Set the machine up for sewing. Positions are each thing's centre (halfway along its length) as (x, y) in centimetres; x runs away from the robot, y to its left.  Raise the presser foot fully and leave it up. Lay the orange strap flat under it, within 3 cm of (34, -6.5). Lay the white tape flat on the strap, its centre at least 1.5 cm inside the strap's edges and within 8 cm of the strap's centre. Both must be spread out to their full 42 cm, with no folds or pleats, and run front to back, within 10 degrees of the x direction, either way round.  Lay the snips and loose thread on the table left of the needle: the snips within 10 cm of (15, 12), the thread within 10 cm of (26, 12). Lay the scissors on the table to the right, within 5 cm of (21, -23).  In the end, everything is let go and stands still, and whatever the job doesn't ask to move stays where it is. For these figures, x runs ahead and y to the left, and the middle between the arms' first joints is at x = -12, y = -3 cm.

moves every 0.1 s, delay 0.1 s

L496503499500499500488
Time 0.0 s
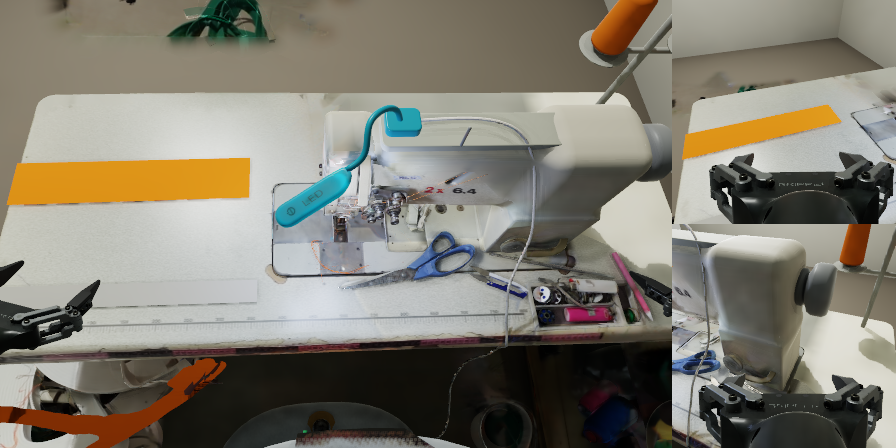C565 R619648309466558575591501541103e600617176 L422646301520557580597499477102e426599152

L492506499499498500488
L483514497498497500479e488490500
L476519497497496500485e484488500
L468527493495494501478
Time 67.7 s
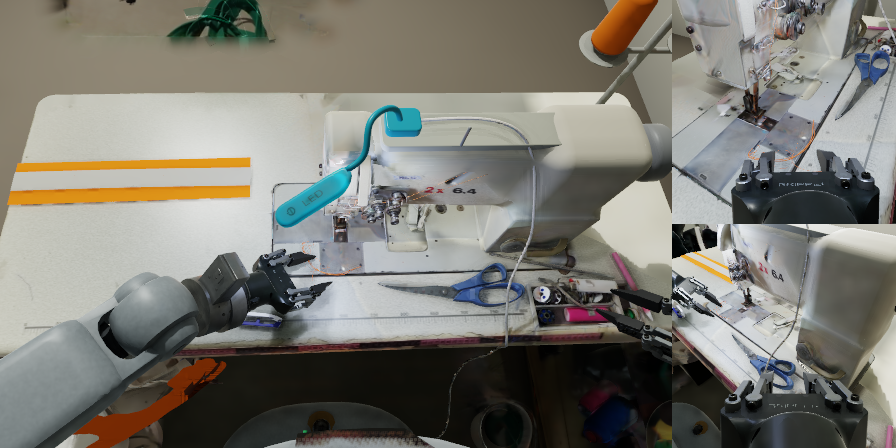C565 R598649292445562556571500570036e612594166 L505685314567560543554500416052e390618222

L501498501
hold
hold
hold
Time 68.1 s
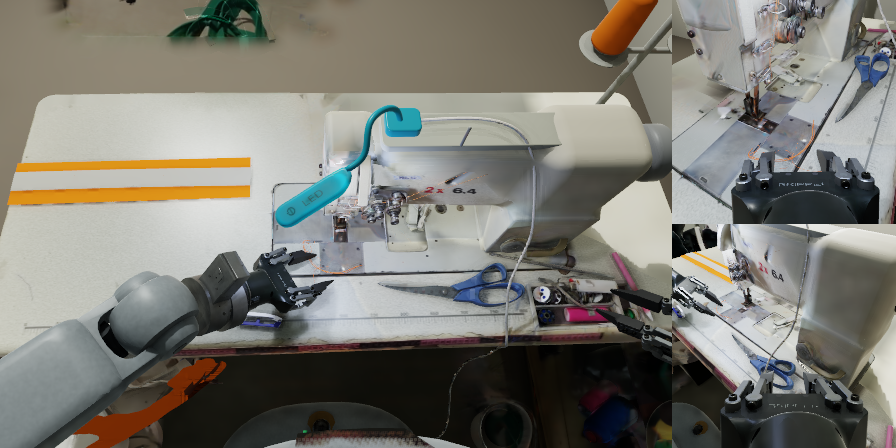C565 R598649292445562556571500570036e612594166 L505685315567560543554500416052e390617222

hold
L495500500500501500500
L490499499500503501500
L477500498500505501500
L470499497500507501500
L463502497500507502500
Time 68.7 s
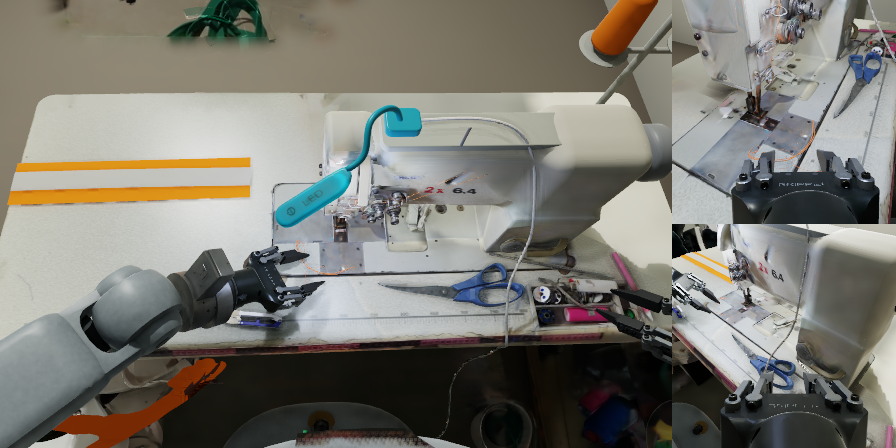C565 R598649292445562556571500570036e612594166 L500684314570560539549500413052e386613222

L463501498500507502500
L461504498499505502500
L461505499499504501500
L462506498499504501500
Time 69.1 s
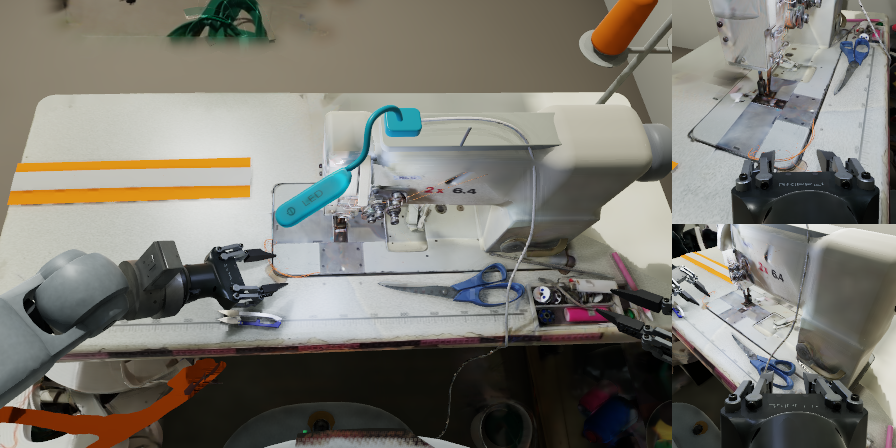C565 R598649292445562556571500570036e612594166 L486683313573561533541501409052e379603223

L461507498500503501500
L461507498500503501500e493486495
L463508497499503501500e495489495
L475505499
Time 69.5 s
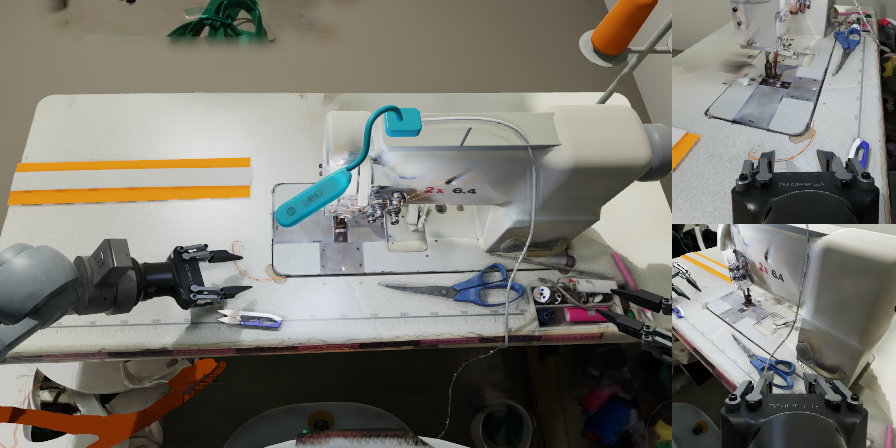C565 R598649292445562556571500570036e612594166 L472685312574560529535501406052e375596222

L479505499499502501500
L481504497
L478505500
L486504499499501501500
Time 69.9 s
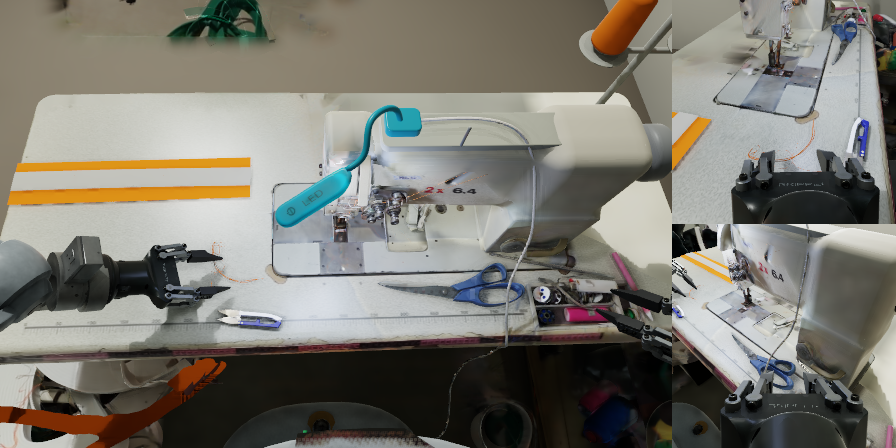C565 R598649292445562556571500570036e612594166 L464686312575561527533501406052e374593222

L489505497
L490504499
L490506498
L492505498
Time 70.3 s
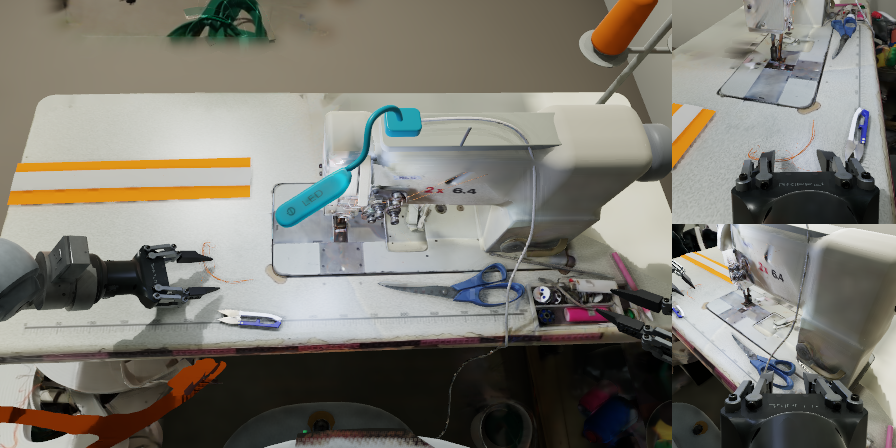C565 R598649292445562556571500570036e612594166 L460687312575561526532501405052e373592222

L493505498
L494506498
L494506498
L496506498
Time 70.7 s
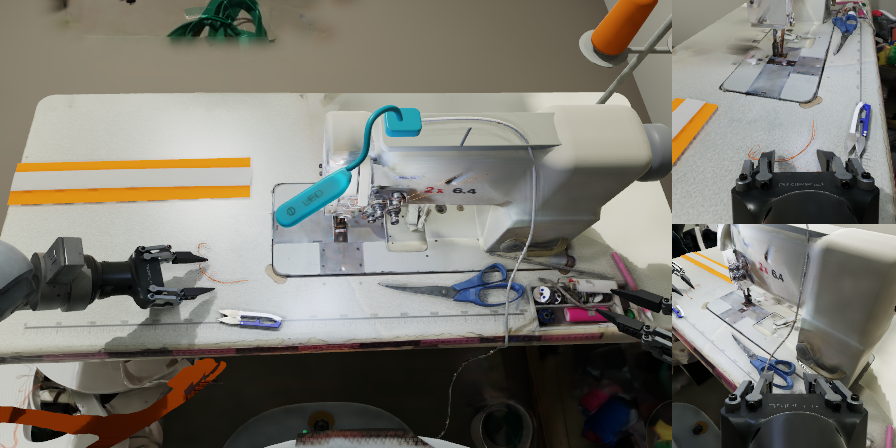C565 R598649292445562556571500570036e612594166 L458688312575561526532501405052e373592222

L496505497
L498504497500501500517
L498503497500501500517
L499503497499500500514
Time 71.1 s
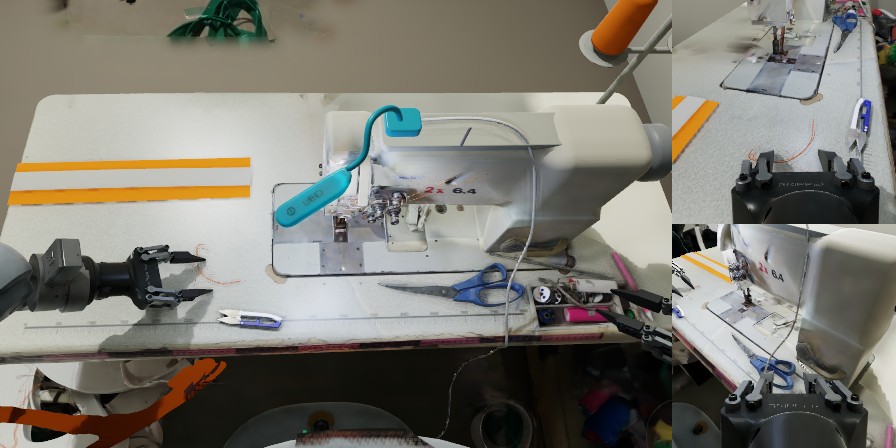C565 R598649292445562556571500570036e612594166 L457689312575561526532501405059e374592222

L499502498
L499502498
L499502498
L499502498
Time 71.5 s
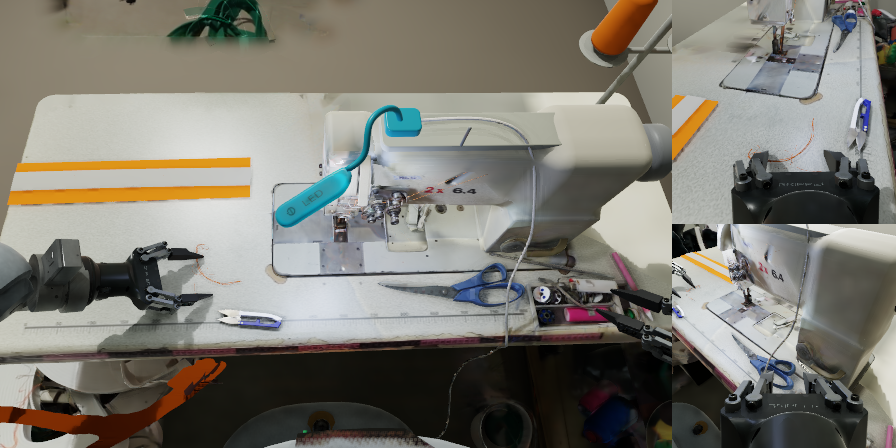C565 R598649292445562556571500570036e612594166 L457689312575561526532501405068e373592222

L499501499
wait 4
L500498500
L500495500
L502490506501496500495
L504488512501492500495
L507488518501486499491
L508489524502482499493
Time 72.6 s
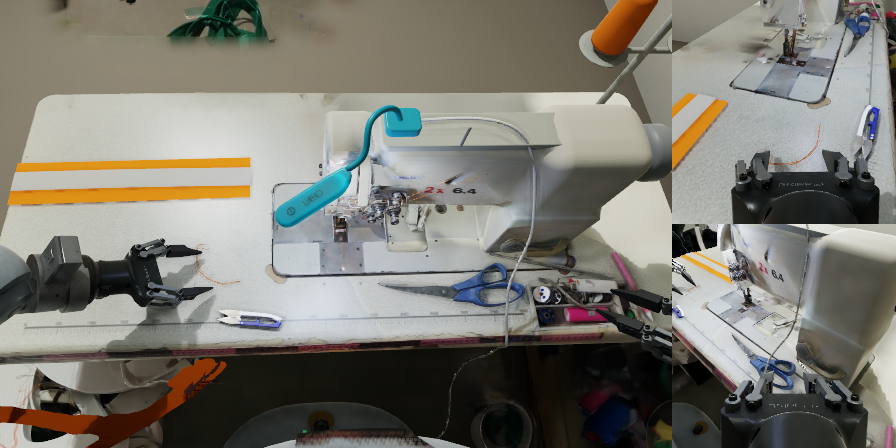C565 R598649292445562556571500570036e612594166 L457687315572561533541500409064e373591221

L510492526502479499491
L513493530502477499494
L514494529501476498492
L513492531502476498494
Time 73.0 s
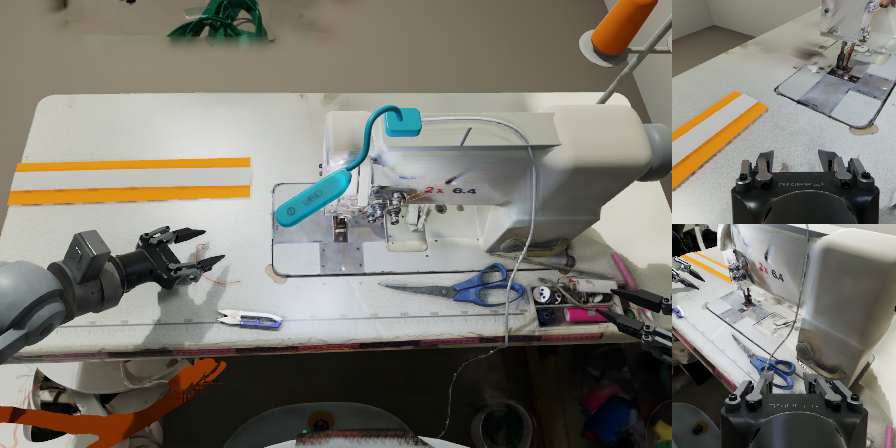C565 R598649292445562556571500570036e612594166 L459685327557561555569501427054e376596217

L512493531502476499492e530545486
L513492531502476499494e537551488
L512492532502476498492
L511491533502476498494
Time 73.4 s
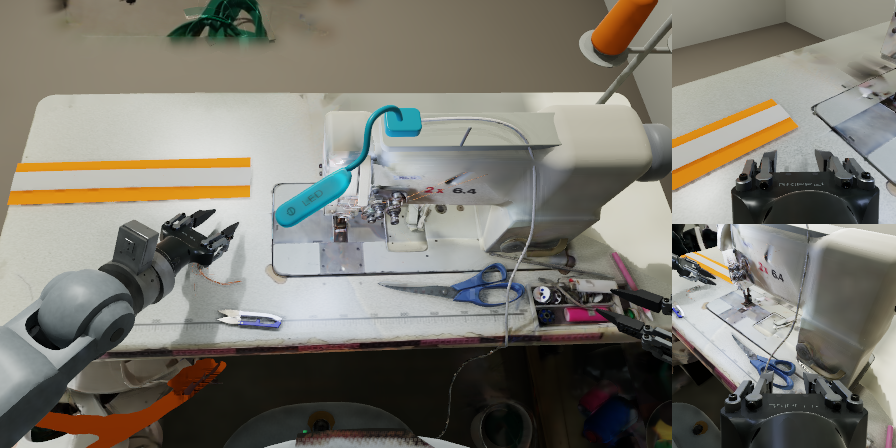C565 R598649292445562556571500570036e612594166 L463684339534559573590502456046e389614213

L510492532502476498492
L511493532502476498494
L508496528501479499500
L507497524501482500500e543525522
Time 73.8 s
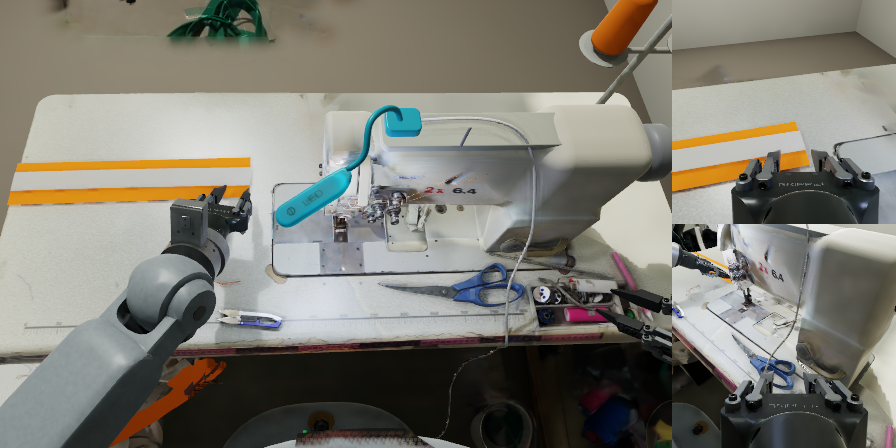C565 R598649292445562556571500570036e612594166 L467682352508557581599500490038e410632215

L503498517501487500500e525513520
L503499512501491500500
L499500506500495500500
L501499503
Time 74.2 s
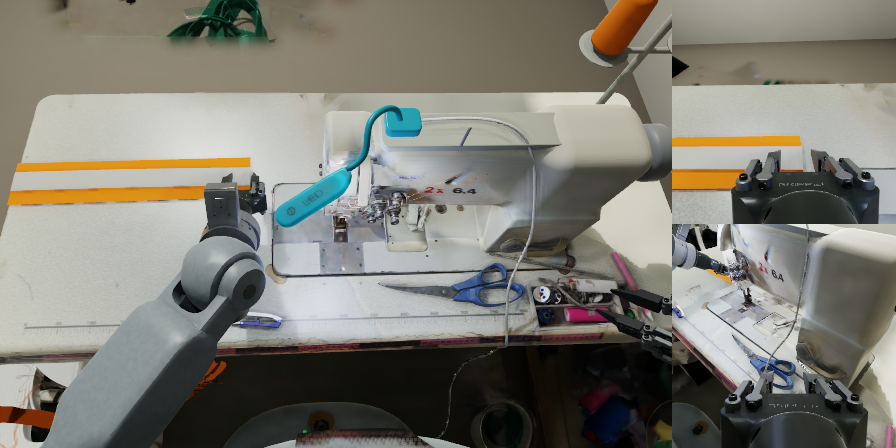C565 R598649292445562556571500570036e612594166 L469682358494557582600500507037e422639220

L497498502
L497498502
L498498502
L498498502
L498498502
hold
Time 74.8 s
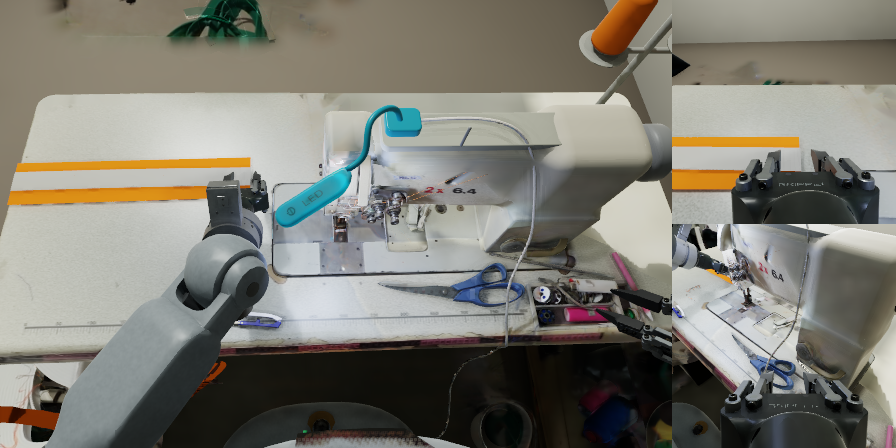C565 R598649292445562556571500570036e612594166 L469682358494557582600500508037e423639221

hold
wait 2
L500504502
L501508505
L502511507
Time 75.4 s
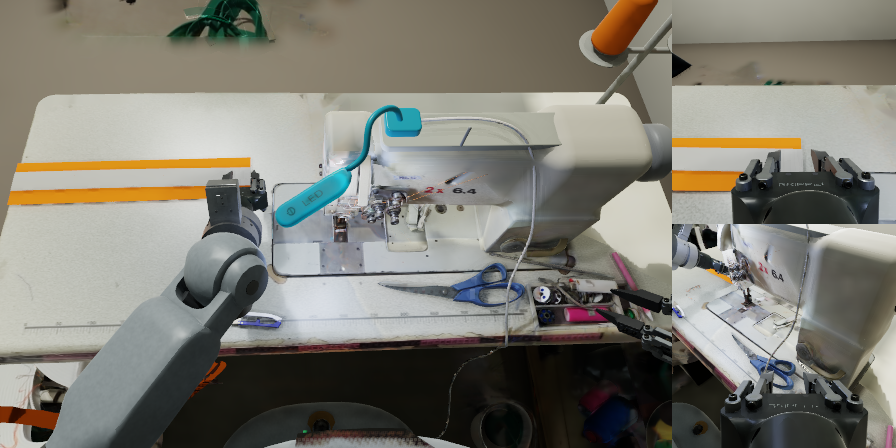C565 R598649292445562556571500570036e612594166 L468682359493557582600500508037e423639222

L502512507e492497511
L501510505500501500500e489496511
L499507504
L501507502
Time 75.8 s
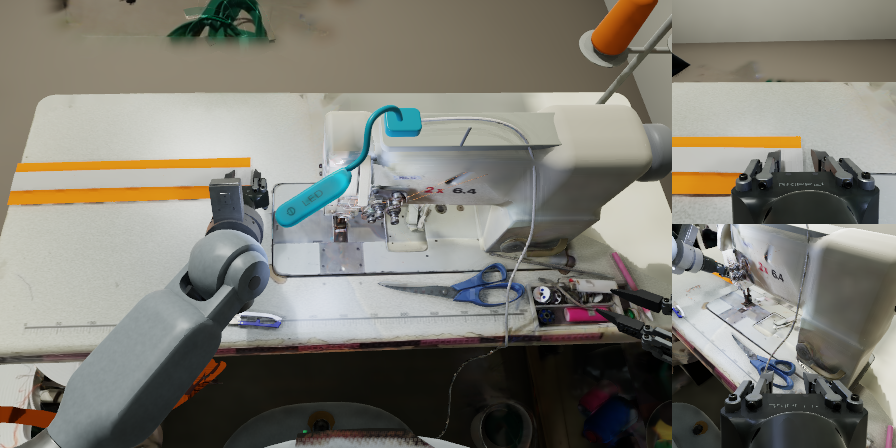C565 R598649292445562556571500570036e612594166 L468686362493557582600500508037e421638225

L502505501
L502503501
L502502502e493497506
L502502501e493497505
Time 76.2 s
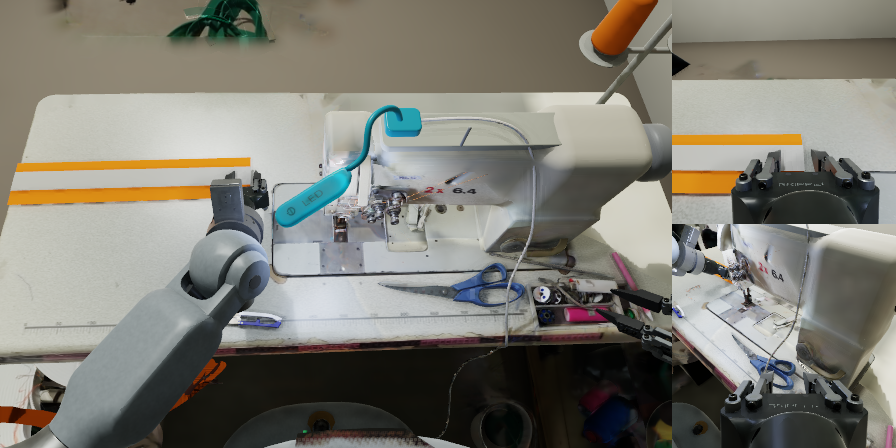C565 R598649292445562556571500570036e612594166 L469688362494557582600500508037e421638226

hold
L501501499500501500463
L501501499500501500463
L501501499500501500475
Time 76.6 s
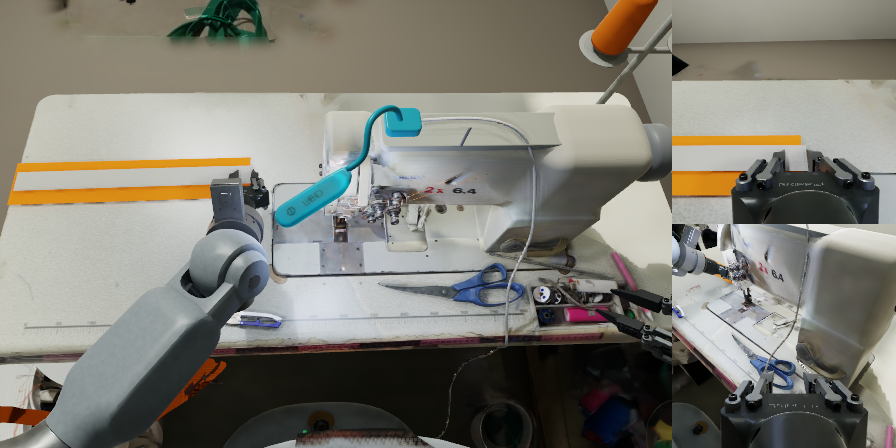C565 R598649292445562556571500570036e612594166 L468688363494557582600500507018e420638227

L501501499500500500492
L501501499500500500492
L500501499500500500492
L500499499
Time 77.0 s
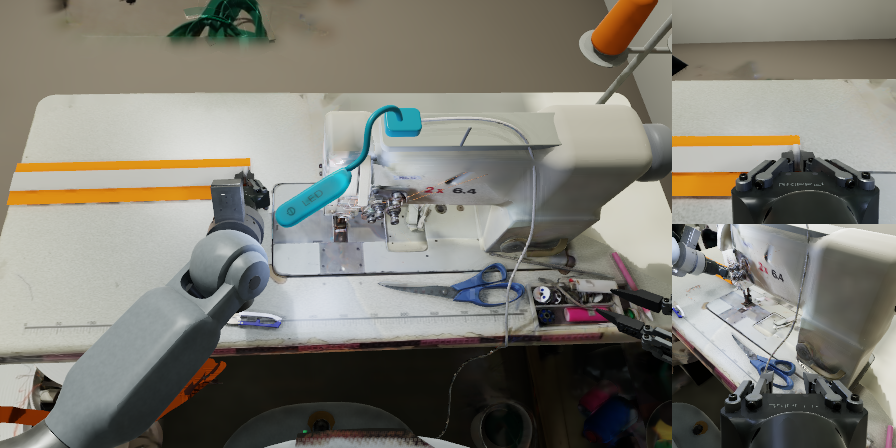C565 R598649292445562556571500570036e612594166 L469688362494557582600500507009e419638227

L500497499
L500494500
L499492501
L499493501
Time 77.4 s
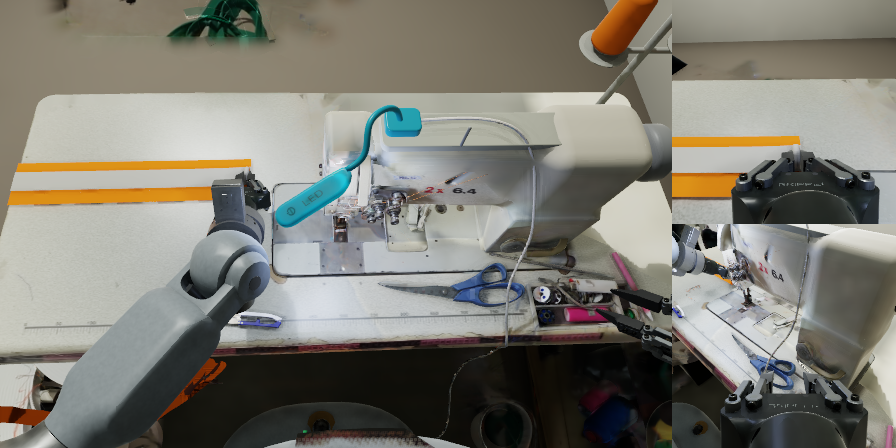C565 R598649292445562556571500570036e612594166 L469687362494557582600500507009e419637227

L498496501e495498504
L499498501e495498504
L499497502
L500497502
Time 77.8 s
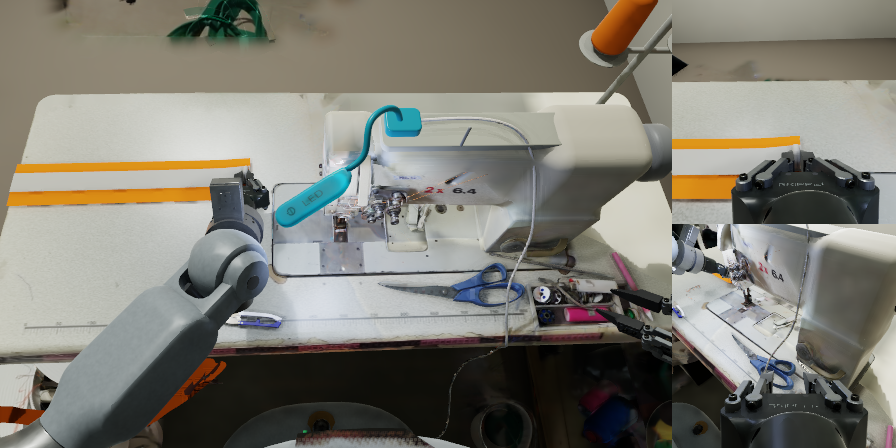C565 R598649292445562556571500570036e612594166 L469687362494557582600500507009e418637228

L499497502
L499497501
L499498501
hold
hold
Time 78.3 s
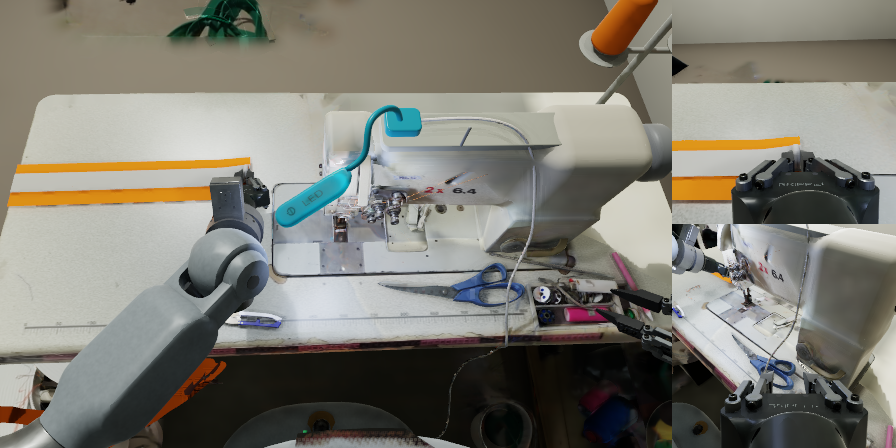C565 R598649292445562556571500570036e612594166 L469686362494557582600500507009e417637228

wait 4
L502500496500502500492
L504500493500504500492
L511501484500509500492
L516501478500513500492
L518501472500516500492
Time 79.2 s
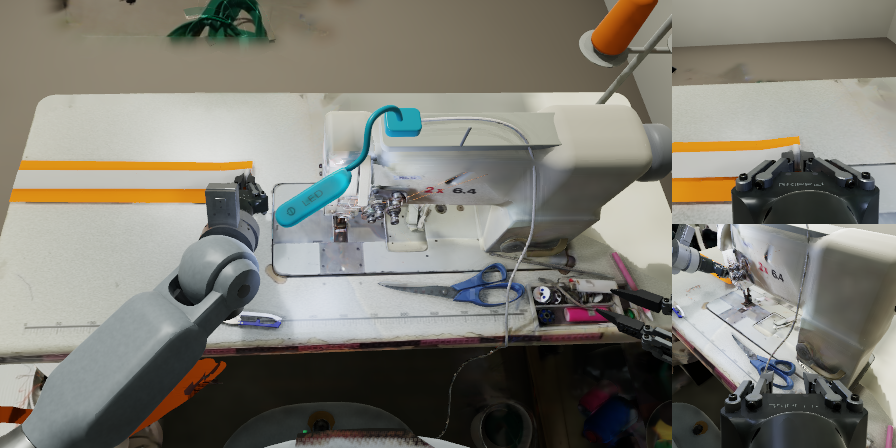C565 R598649292445562556571500570036e612594166 L470686359501557582600501498009e412634226

L520500469500518500492e463477492
L522500468499519500492e466476495
L525500469499518500492
L528499471500516500492
